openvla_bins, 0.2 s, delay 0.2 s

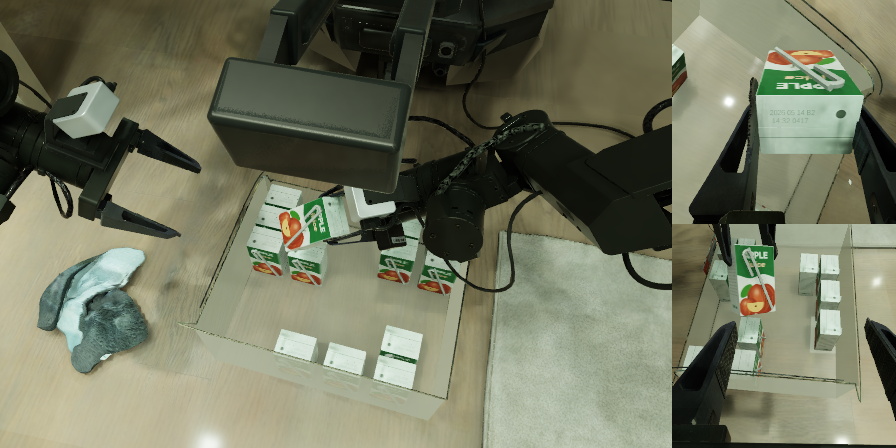R -172 -29 553, 88 37 28, -20 84 -50, 80. L -4 -6 645, -82 25 51, -22 -97 12, 50. Camera 768, 0 -52 -86

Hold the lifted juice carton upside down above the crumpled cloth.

150 136 135 126 128 128 203 134 135 114 103 96 167 90
